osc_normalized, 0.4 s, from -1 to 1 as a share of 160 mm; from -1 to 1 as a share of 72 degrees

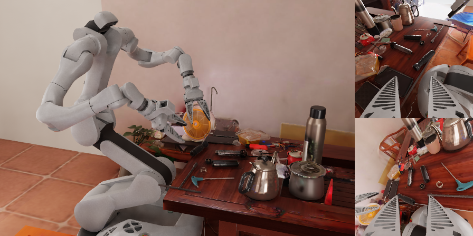R 432 -132 167, 50 58 -64, 17 -79 -58, 78. L 418 180 115, 43 -48 -76, -81 -57 -10, 83. Camera 967 -1666 827, -32 88 -34, 94 34 0

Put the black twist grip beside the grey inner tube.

[0.112, 0.174, -0.045, 0.094, 0.105, 0.063, -0.10, 0.091, -0.122, -0.119, 0.106, 0.057, -0.199, -0.24]
